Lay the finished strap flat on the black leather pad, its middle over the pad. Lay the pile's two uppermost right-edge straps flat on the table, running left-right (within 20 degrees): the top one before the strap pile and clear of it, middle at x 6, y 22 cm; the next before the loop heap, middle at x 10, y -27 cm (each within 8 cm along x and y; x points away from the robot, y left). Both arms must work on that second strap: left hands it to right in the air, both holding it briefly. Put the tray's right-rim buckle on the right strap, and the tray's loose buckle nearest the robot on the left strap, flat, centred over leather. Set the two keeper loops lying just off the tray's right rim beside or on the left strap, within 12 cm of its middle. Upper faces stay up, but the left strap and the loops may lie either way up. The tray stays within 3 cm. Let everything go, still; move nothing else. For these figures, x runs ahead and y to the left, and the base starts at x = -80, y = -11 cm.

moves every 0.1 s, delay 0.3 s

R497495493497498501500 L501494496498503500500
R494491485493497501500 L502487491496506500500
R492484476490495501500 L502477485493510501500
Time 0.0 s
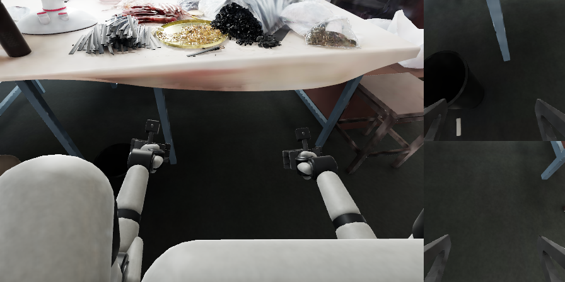C546 R585655387512567574598482500089e575599270 L443648390486563576598521501089e455598271

R487485468486493502500 L504475480490512502500
R487482464485492503500 L504472476488514502500
R487479463485492503500 L504470474487516502500
R487477463484492503500 L503466476488516502500
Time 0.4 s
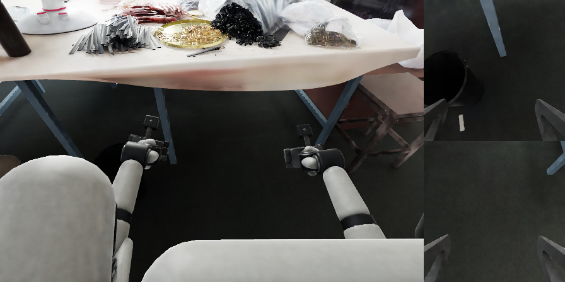C546 R583648381507573568598484507089e579599268 L444641386492569572597521491089e449596269

R488478463484492502500 L503465476488516503500
R489471466485492502500 L504467475488516502500
R490463470487492502500 L504467475488516502500
R493455480491495501500 L502466475487516503500
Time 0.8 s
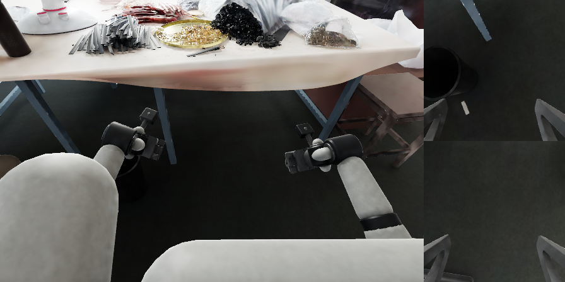C546 R576640366496587550597493521089e587596265 L446629376504580559593519468089e435588267

R504449486494497498500e530452510 L503466474487516503500
R508443494498496499500 L502463474488515503500
R509460499499501496500 L500472485494509502500
R506462500500499498500 L502472485493510502500e488440502
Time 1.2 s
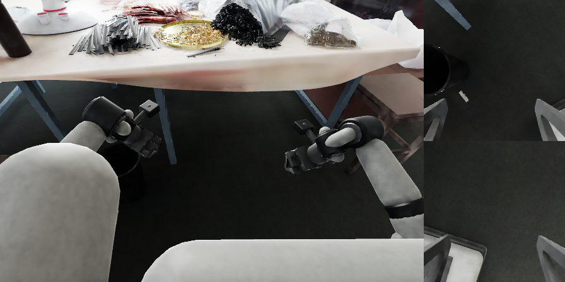C546 R570627355486593534595502532089e596588268 L448618367514590542583512445089e422572268

R500474497497502498500 L504484486494508500500e493451501
R503466498500499499500 L498475487494510502500
R500473498498502498500 L497481493497507502500
R501465499500499500500 L500477488495511502500
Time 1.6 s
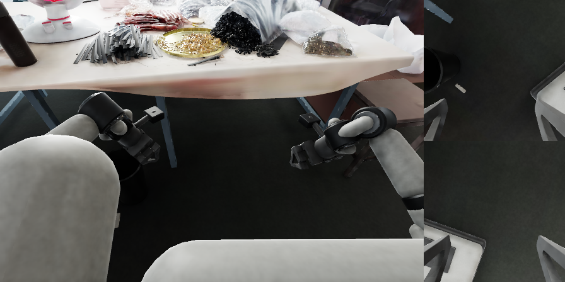C545 R572626353486593534594502534089e601588268 L451623357519594529573506432089e416565267

R502474499499501499500 L499483491497507502500
R501485498497503497500 L499488494498503501500
R501478498498503497500 L498487497499506502500
R501468497499500499500 L504487489497512501500
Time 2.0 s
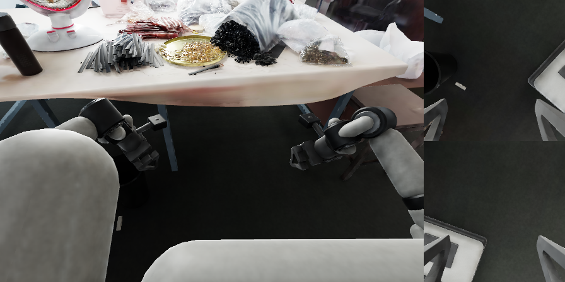C546 R571629350486593534594502534089e600591265 L451631352520596521563504423089e413563266

R502473498499501498500 L504487491497508500500
R504474499498502497500 L496484496499506502500
R502467499 L500486493499510502489
R502462498500499500500 L505486491499514501489
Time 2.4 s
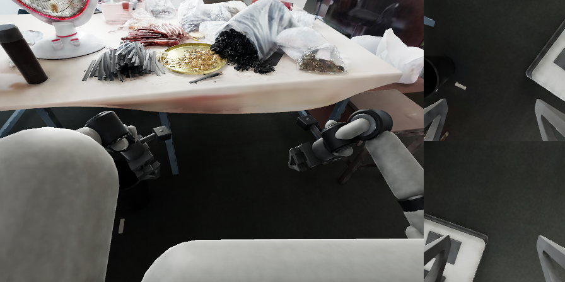C546 R571627351487593534594502533089e599589265 L451634351520596517555503417089e414560267

R503473498499501498500 L500488496499508501494
R503474499499502497500 L499488496499507501500
R500467498498500498500 L503488494499511501500
R498461496498498498500 L506487492499514501500
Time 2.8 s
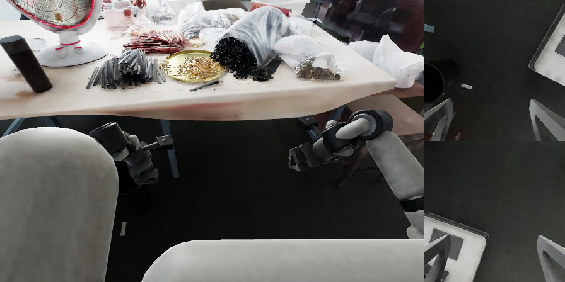C546 R571630349486593533594502534089e600591264 L451643347519597514545504411078e415563263

R499462495498498497500 L502488493499512501500
R491469492499493496500 L502486492500515501489
R483478487498487496500 L503484491500518502489
R480487485499483496491 L503485489499519503494
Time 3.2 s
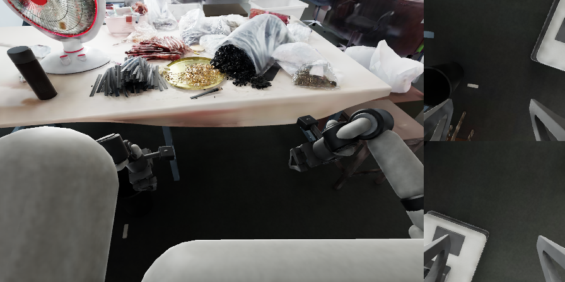C546 R570628351486593533594502534089e600589267 L450650350518598512530506405078e414564268

R485492489500483496491e526466507 L498486490500519504500
R484497487500483497495e523465509 L499486492500520503500
R483496488500483497500 L499487491500520503500
R485495489501483496500 L498488490500519503489
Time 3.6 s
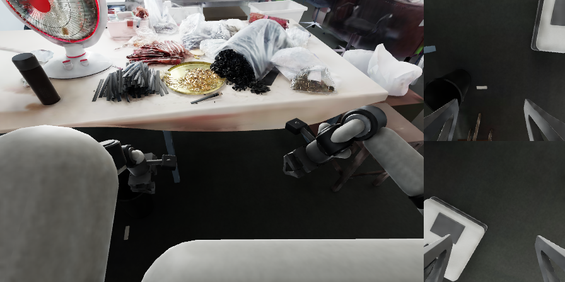C546 R563626345483595528586501551083e606580267 L453650347518598508505507400067e414560268

R483494491501483497500 L499488490500519504489
R483495490501483497500e508463514 L499488490500519504494
R482494491501483497500e505464514 L500487490500520503500
R485493493501483497500 L499487490500520503500
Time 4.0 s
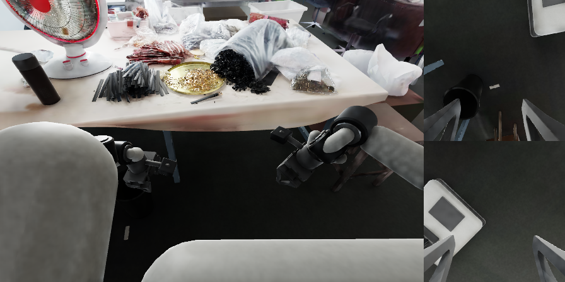C546 R555626339479595522571500571080e612568270 L453645345516599504477508403059e413555268

R486493495502484497500 L498488491500519504500
R483495491501483498490 L499488491500519504489
R480497489500483498490 L500488490499519504489
R479494491501483498494e493479515 L500487490499519504494
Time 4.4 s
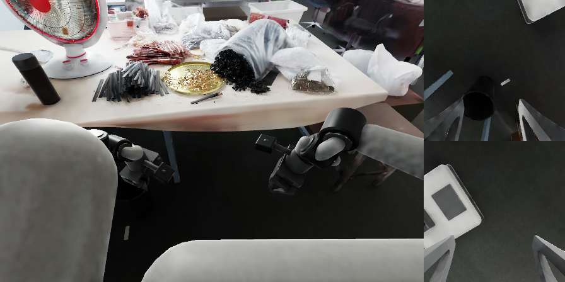C546 R546626333476596515550499586080e613556275 L453641342513599502451508413055e412551267

R477494492502483499500e492478515 L500487491500520503500
R481494494502483498500 L499487491501520503489
R480495494502483498500 L498487492501519504489
R478496491501482498500 L498487492500519504494
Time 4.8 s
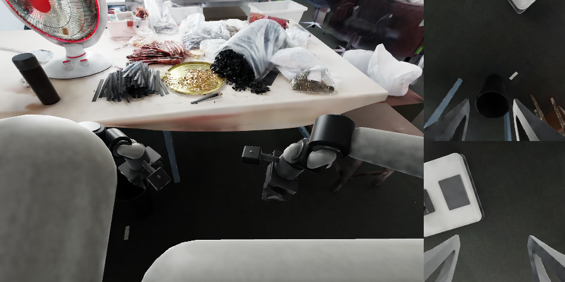C546 R537626327475597508528499596070e611550278 L454637339508600499429505429044e411548267

R478497490500482498500 L499486493500519504500
R479496492501483498490 L498486495501519504500
R479496491501483498490 L499485496502519503500
R487497495501489499495e490488510 L499490497501511502500
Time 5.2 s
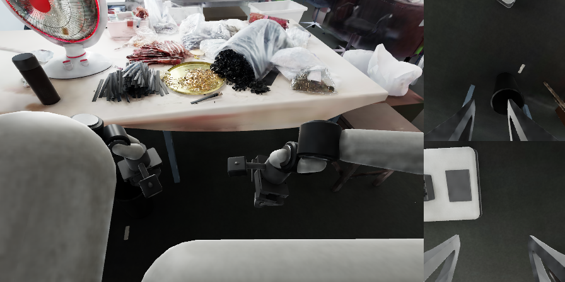C546 R529625322476597501503499600070e607545283 L454633335504600498413502452033e411545268

R489497497501491499500e491488509 L499491497501510502489
R490497498501491499500 L498491496501511502489
R486497495501489499500 L499490497501511502494
R492498498501493499500 L499493499501506502500
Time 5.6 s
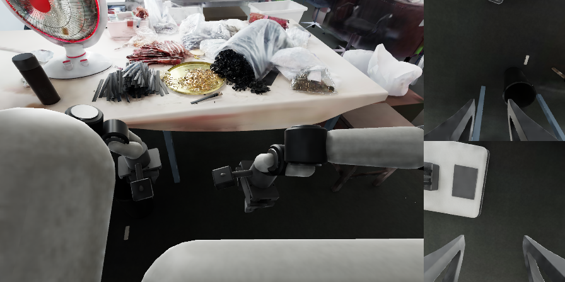C546 R522624318477597496483500599060e603542288 L455629333500600498404500471031e411544268

R494499499501495499500 L499494499501505501500
R495500499501495499500 L500494499500506501500
R493500497500494499500 L499493499500506501500
R495499498501495499500 L500493500501505501500
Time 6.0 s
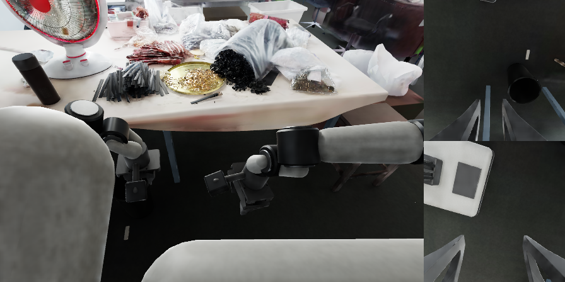C546 R518623316479598494473500596060e600539291 L454627332498600499402498483022e411543268

R495499499501495499500 L500494500501506501500
R494499497501495500500 L500494499501506501500
R495499499501495500500 L501494500501505501500
Re495493503 L502495500501503500500
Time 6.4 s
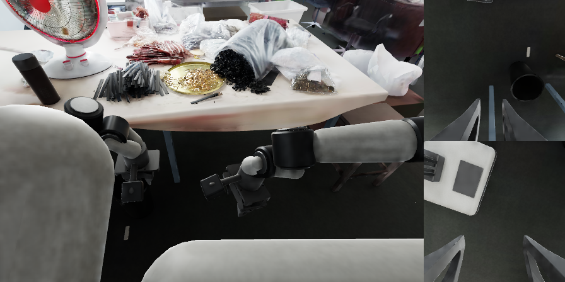C546 R516624314480598492466500594060e598539292 L454626331497600499401497490022e411542268

Re496493503 L501497500
R500499503 L501497500
R499499503 L500497500
L500497500
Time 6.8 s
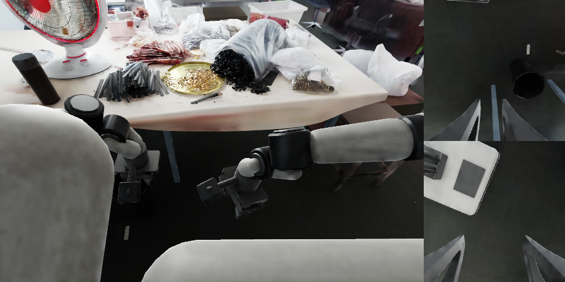C546 R514624313480598491461501592060e597538293 L454625331496600500400496495022e411542269

L500498500
hold
hold
hold
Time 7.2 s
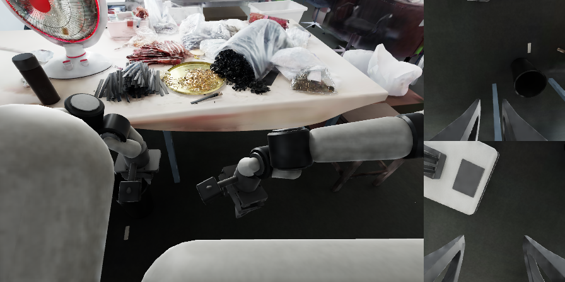C546 R514624313481598492461500592060e597537293 L454625331496600500400496495022e411542269

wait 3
B505500500
B510500500
B515500501
B518501501
B520501501
B520501501
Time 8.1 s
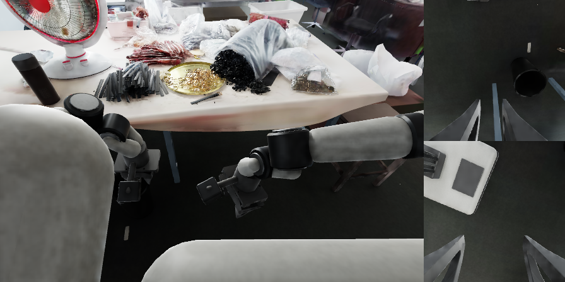C547 R514626313481598492460500592060e597540294 L454627330496600500400496494022e412544266

B520501502
B520501502
B519501502
B519501502
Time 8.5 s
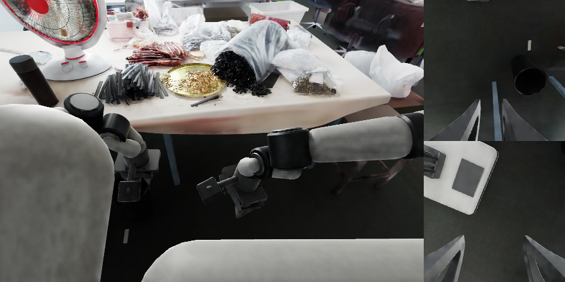C546 R514623313481598492461500592060e596537293 L453624331496600501400496495022e410541268

B519501501
B519501501
B519501501
B520501502
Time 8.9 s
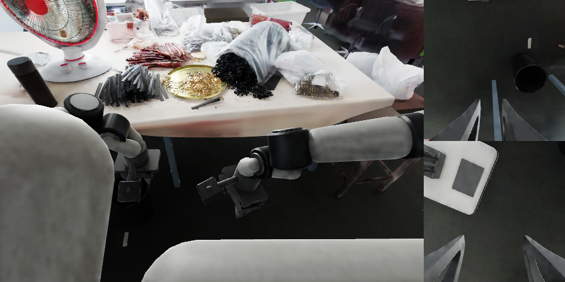C547 R513629309481598492460500592060e595542290 L452630326496600501400496494022e410547263

B520501502
B520501502
B520501502
B519502502
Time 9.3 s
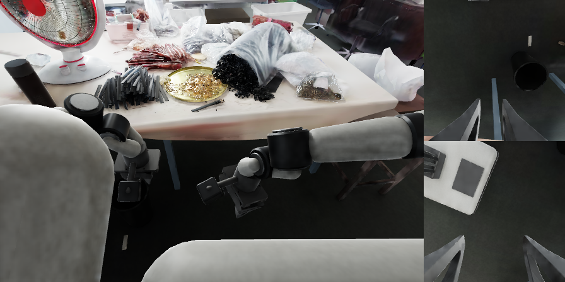C546 R511627311481598492460500592060e594540292 L451628329496600501400496494022e408545265

B519502501
B519502501
B519501502
B519501502
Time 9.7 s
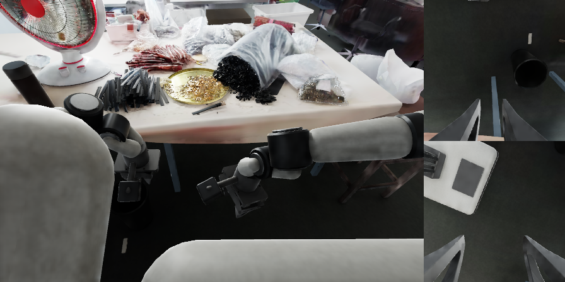C546 R514625312481598492460500592060e597538293 L454625330496600501400496494022e411543266

B519501502
B520501501
B520501501
B520501502
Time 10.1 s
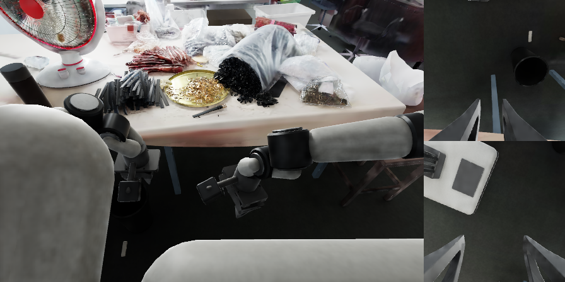C546 R513625317481598492460500592060e595539298 L453626334496600501400496494022e410543271

B520501502
B519501502
B519501501
B519501501
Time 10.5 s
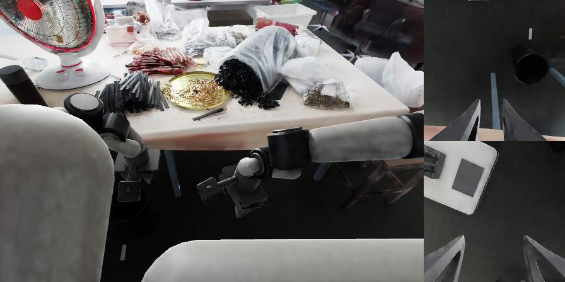C546 R513625313481598492460500592060e596538294 L453625331496600501400496495022e410543268

B519502502
B520502502
B520502502
B520501502
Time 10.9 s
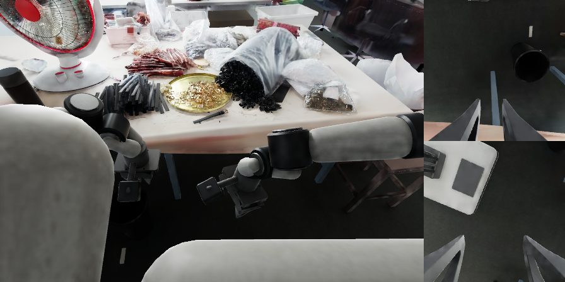C546 R513620314481598492460500592060e595534295 L453621331496600501400496494022e410538268

B520501501
B519501502
B519501502
B519501502
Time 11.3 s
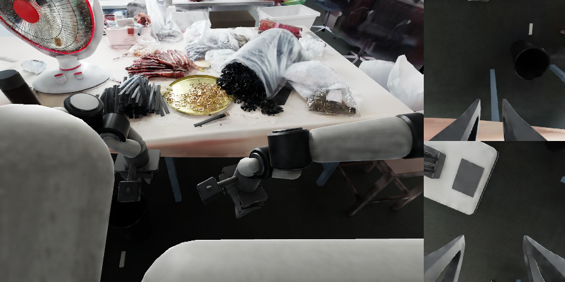C546 R519627312481598492460500592060e602541292 L459628329496600501400496494022e416545265

B519501501
B520501501
B520501501
B520501502
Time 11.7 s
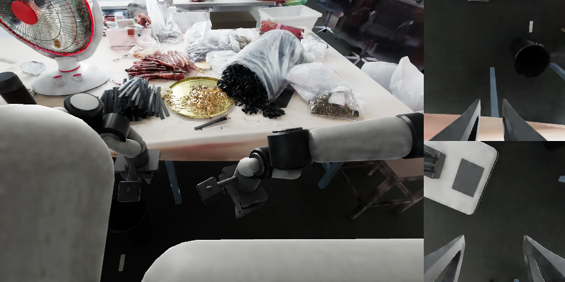C546 R516625311481598492461500592060e598539292 L456626329496600501400496495022e412543266

B519501502
B519502502
B519502502
B519502502
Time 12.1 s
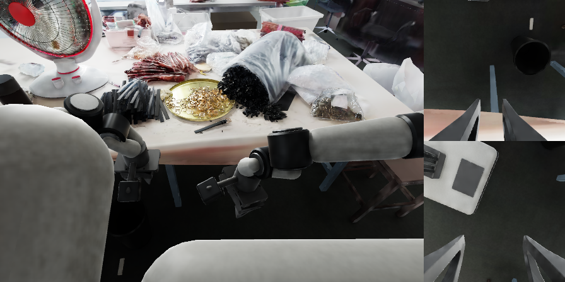C546 R515623313481598492460500591060e598537294 L455624330496600501400496494022e413541266

B520501501
B520501501
B520501501
B520501502
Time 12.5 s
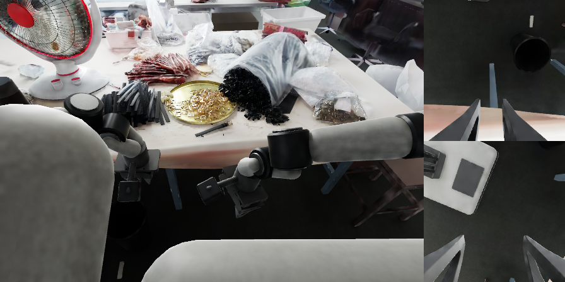C546 R514624313481598492461500592060e597537293 L454625331496600501400496496022e411542268

B519501502
B519501502
B519501502
B519501502
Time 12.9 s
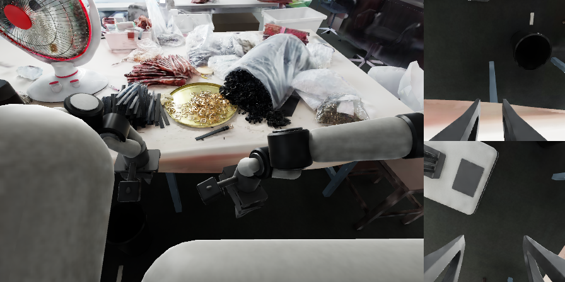C546 R516625314481598492460500592060e599538295 L456626331496600501400496494022e413543268

B520501501
B520501501
B520501501
B519502502
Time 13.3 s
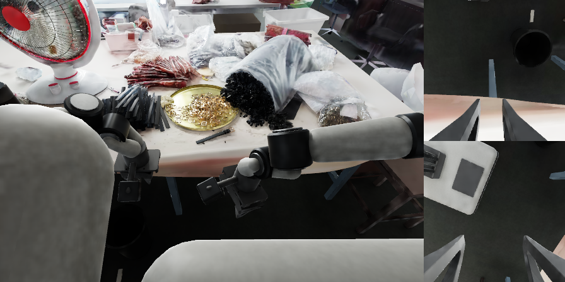C547 R514624313481598492460500592060e597538294 L454625330496600501400496494022e411542267

B519502502
B519502502
B519501502
B520501502
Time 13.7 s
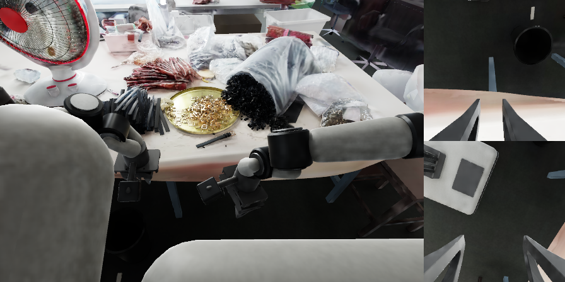C546 R517625312481598492461500592060e599539293 L456626330496600501400496495022e413543267

B520501501
B520501501
B520501501
B519501502
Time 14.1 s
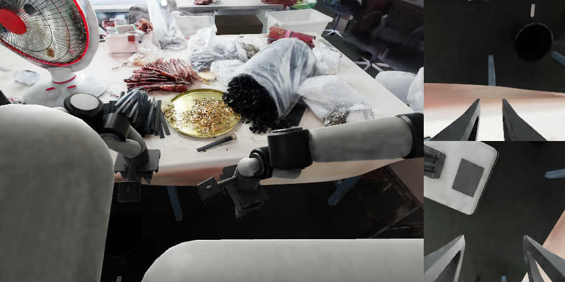C546 R512624311481598492460500592060e595537292 L452624328496600501400496494022e409542265

B519501502
B519501502
B519501502
B520501502
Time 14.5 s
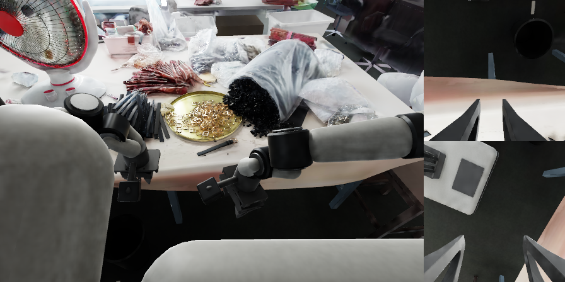C546 R518629313481598492460500592060e601543294 L458630331496600501400496495022e415547268

B520501501
B520502501
B519502501
B519502502
